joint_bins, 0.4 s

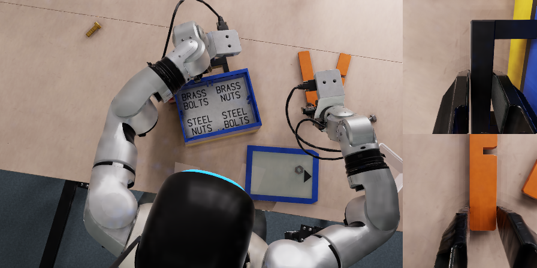R joints -62 -54 51 16 76 56 -4, 351 -162 14, 42 19 -89, 43 -90 1, 25. L joints -76 26 -53 42 0 59 -65, 360 94 32, 9 -20 -98, -86 -50 2, 17. Camera 56 7 920, 17 6 -98, 30 -95 0

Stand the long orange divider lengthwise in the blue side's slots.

136 106 125 62 122 120 109 0 124 135 126 114 128 138 120 96
